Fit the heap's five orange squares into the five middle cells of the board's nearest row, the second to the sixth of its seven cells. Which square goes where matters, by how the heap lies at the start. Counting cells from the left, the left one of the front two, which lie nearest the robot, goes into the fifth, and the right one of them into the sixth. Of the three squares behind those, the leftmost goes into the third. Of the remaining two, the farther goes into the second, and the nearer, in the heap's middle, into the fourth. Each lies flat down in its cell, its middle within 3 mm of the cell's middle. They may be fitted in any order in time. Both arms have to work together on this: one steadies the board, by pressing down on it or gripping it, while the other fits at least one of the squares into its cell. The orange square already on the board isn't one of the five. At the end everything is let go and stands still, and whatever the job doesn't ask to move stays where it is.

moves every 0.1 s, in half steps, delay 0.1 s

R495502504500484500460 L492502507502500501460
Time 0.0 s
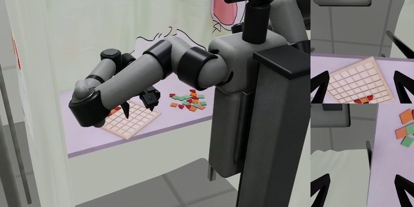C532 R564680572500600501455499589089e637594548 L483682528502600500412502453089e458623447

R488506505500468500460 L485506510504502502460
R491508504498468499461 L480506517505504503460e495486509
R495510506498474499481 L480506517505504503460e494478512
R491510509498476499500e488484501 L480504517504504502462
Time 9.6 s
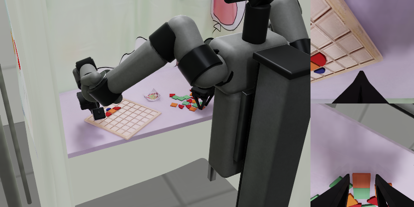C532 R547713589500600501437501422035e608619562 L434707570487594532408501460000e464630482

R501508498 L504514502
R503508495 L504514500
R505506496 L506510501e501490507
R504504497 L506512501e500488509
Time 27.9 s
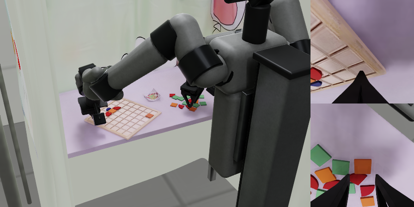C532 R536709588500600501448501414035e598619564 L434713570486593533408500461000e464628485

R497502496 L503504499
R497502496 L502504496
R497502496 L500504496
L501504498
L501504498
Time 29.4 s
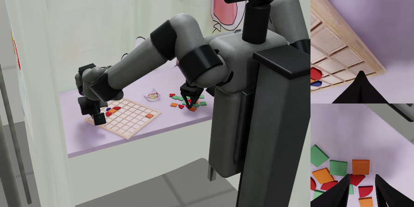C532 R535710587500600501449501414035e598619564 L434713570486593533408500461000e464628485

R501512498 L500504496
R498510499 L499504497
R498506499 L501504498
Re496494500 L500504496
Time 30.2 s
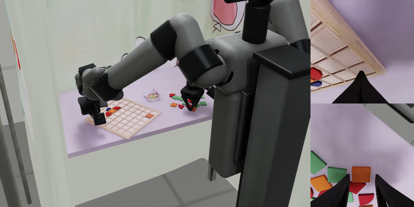C532 R536713587501600501449501414035e597620563 L434713570486593533408500461000e464628485

L500504496
L501504498
L501504498
L500504496
L500504496
L499504497
L503504499
L500504496
R500504500 L498504495
R498506499 L501504498
R498508499 L503504499
R498510499 L500504496
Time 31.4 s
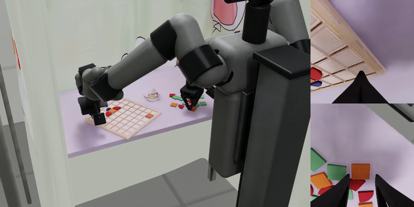C532 R535712587500600501449501414035e597619563 L434713570486593533408500461000e464628485

R504512497 L500504496
R506512497 L501504498
R505508498500500500484 L501504498
R504506497500500500484 L500504496
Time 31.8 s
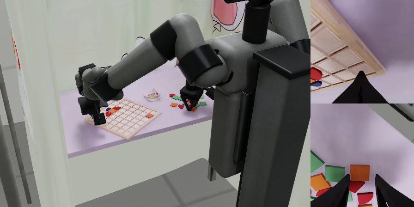C532 R535713587500600501449501414031e597620563 L434713570486593533408500461000e464628485

R504506497500500500491 L500504496
R504506497 L499504497
R504506497 L503504499
R504506497 L500504496
R504506497499500497506 L498504495
R504504497 L501504498
R504504497 L503504499
R506504497 L500504496
R505504498 L500504496
R504504497 L501504498
R504504497 L503504499
R504504497 L500504496
R504504497 L500504496
R503504499 L501504498
R503504499 L503504499
R504502497 L500504496
R504504497 L498504495
R504504497 L502504496
R503502499 L501504498
R501484498 L503504499
R498466499 L501504498
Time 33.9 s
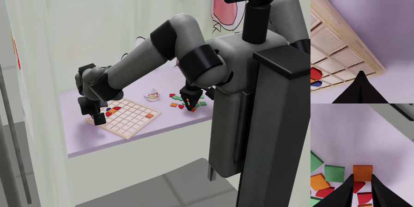C532 R535713587499600501448500414024e597620563 L434713570486593533408500461000e464628485

R487458500504514500500 L500504496
R474456507509528500500 L500504496
R465464502511534501500 L499504497
R462470498510534498500 L501504498
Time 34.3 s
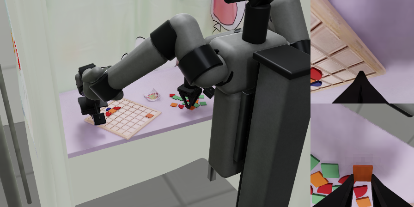C532 R534710585501600500440501420024e597617564 L434713570486593533408500461000e464628485

R461474497510534498500 L499504497
R458474498511534501500 L500504496
R453476491510532503500 L500504496
R455478490509532500500 L499504497
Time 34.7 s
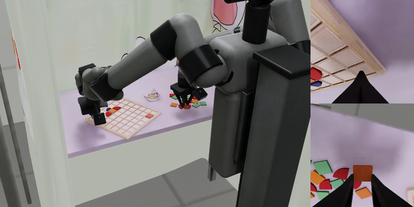C532 R527707582504600505419507442024e597615564 L434713570486593533408500461000e464628485

R457480491509534500500 L501504498
R453480487508532502500 L500504496
R454482485506532501500 L500504496
R457486482507534499500 L499504497
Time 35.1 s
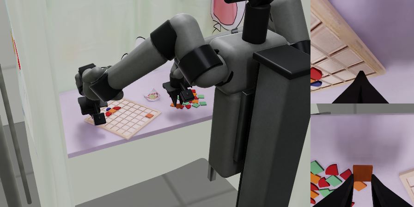C532 R520705581507599510407510464024e596616563 L434713570486593533408500461000e464628485

R457488482507534499500 L501504498
R454488480506532501500 L499504497
R453488482506532501500 L500504496
R454488480506532501500 L500504496
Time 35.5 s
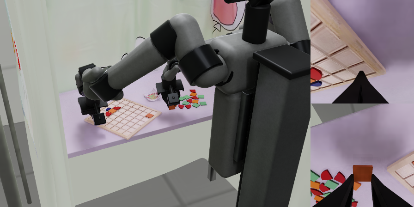C532 R514705578511599512402512487024e592619563 L434713570486593533408500461000e464628485

R455488479504532500500 L500504496
R455490479506532501500e454498494 L501504498
R453490482506534501500e447494493 L501504498
R455488488508534502500 L499504497
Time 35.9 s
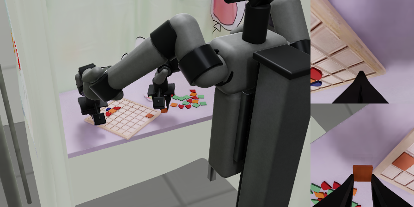C532 R506706573515598512402514515024e584622561 L434713570486593533408500461000e464628485

R450484492508534502500 L500504496
R454492485506534501500 L500504496
R455496483506534501500e436496480 L499504497
R456496484506532501500e435490477 L501504498
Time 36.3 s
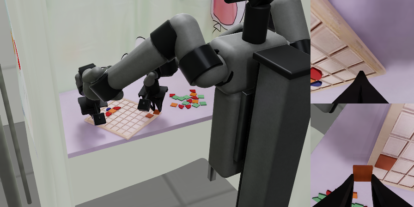C532 R499706571519597511409513540024e575624558 L434713570486593533408500461000e464628485

R465488493506518501500 L500504496
R466488496505516503500 L500504496
R472494497505520503500 L499504497
R477496497504514502500 L501504498
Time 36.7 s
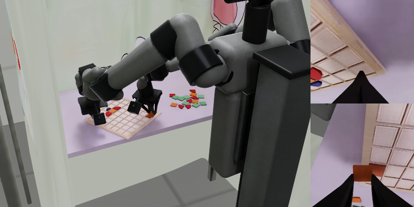C532 R494707569522597511416513553024e566624555 L434713570486593533408500461000e464628485

R482498495e475484491 L499504497
R487500502e480480494 L500504496
R486498509 L500504496
R481494506 L500504496
